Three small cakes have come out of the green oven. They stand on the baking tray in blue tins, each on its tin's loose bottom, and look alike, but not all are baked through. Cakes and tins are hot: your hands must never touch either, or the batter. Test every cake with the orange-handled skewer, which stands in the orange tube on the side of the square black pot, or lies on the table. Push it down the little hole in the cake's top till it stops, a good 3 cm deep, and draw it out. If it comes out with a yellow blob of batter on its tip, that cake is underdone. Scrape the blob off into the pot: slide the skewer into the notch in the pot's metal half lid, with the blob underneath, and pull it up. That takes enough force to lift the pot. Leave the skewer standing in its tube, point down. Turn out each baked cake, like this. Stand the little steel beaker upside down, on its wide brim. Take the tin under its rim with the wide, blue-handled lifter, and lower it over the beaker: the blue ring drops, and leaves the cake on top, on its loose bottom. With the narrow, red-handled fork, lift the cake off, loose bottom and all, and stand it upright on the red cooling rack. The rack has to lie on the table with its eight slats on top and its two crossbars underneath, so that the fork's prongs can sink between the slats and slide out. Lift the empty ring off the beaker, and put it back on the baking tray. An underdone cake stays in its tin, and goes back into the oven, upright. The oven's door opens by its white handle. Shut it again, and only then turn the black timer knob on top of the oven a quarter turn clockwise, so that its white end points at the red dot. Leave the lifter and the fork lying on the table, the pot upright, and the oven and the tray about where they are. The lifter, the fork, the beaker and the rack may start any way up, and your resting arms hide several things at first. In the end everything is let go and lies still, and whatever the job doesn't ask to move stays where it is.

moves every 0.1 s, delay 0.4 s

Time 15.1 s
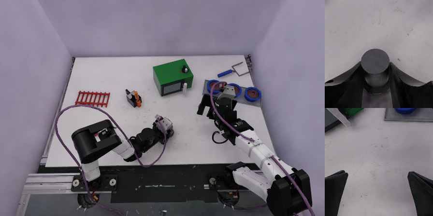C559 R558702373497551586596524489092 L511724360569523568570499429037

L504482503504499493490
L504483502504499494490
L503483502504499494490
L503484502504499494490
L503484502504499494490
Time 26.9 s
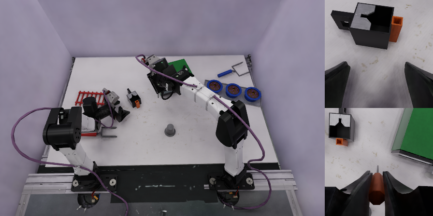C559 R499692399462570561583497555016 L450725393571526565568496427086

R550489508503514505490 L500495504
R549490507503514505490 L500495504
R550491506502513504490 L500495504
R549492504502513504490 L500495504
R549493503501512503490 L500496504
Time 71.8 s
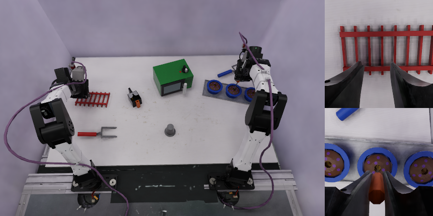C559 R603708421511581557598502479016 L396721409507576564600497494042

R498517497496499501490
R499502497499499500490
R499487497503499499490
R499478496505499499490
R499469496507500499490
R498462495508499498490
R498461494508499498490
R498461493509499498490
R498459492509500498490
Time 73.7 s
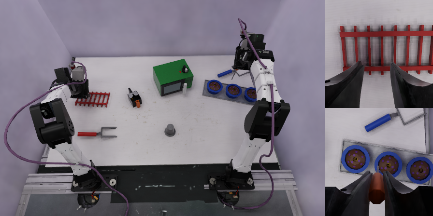C559 R593683421506571570599501490016 L396721409507576564600497494042

R484521506499495500490
R486523506499496500490
R487526505498496500490
R488525505498497501490
R488525505498497501490
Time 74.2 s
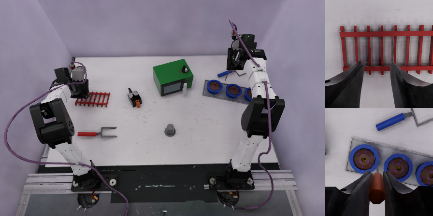C559 R586687424502573568600501496016 L396721409507576564600497494042

R489524505498498501490
R491524504498498501490
R493522503498498501490
R494521503
R495519502
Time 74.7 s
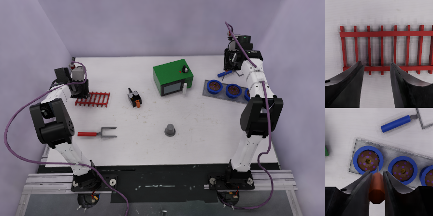C559 R583689425500573568600501498016 L396721409507576564600497494042

R495519502
R495519502497498500490
R495519502497498501490
R495519502497498501490
R495519502497498501490
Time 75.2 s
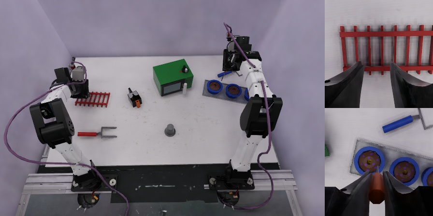C559 R583690425500573568600501498016 L396721409507576564600497494042

R495517502
R495517501
R495517501
R495517501
R495516501
R495516501
R495516501
R495515501
R495514501
R495514501
R495514501
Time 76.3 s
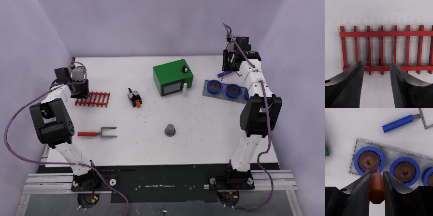C559 R583691425500573568600501498016 L396721409507576564600497494042

R495514501
R495514501
R496513501
R497508501
R498502501
R498498501
R498497500
R498497500
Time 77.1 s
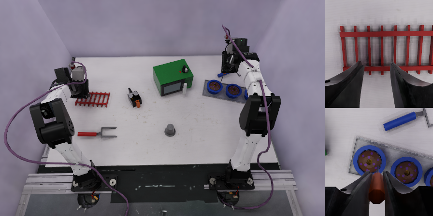C559 R582695425500575566600501499016 L396721409507576564600497494042

R499498499
R499497499
R499497499
R499496500
R499497500
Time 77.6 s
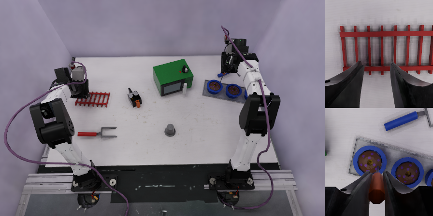C559 R582696425500575566600501499016 L396721409507576564600497494042

R499496500
R497496501501500500490
R494496502
R492497503
R491497503
R492498503
R493498503
R497496503
R497497503
R498499502
R499499502
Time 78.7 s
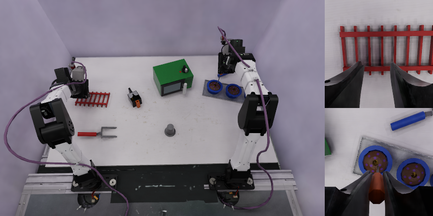C559 R578697426498575566600502501016 L396721409507576564600497494042

R500498501
R503498501
R504498501
R504498501
R504498501
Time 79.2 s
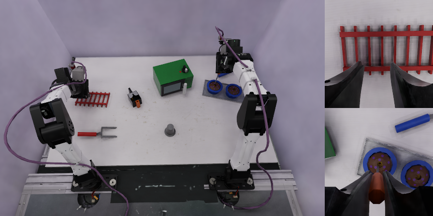C559 R576697426497575566600503501016 L396721409507576564600497494042

R504497501
R504497500
R504497500
R503497500
R503497500
R503497500
R502497500
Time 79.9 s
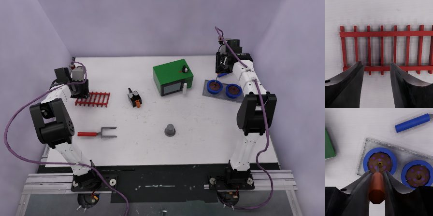C559 R576697427498575566600502501016 L396721409507576564600497494042

R502498500
R501498500
R501497500
R501497500
R501498500
R501498500
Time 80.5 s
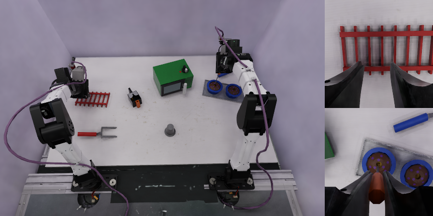C559 R576697426499575566600502500016 L396721409507576564600497494042

R501498500
R501498500
R501497500
R501497500
R501502501499500500490
R500506501
R501510501498500500490
R501513501497500500490
R501517501496500500490
R501520501495500500490
R501521501495500500490
R501521500495500500490
R501521500495500500490
R501523500494500500490
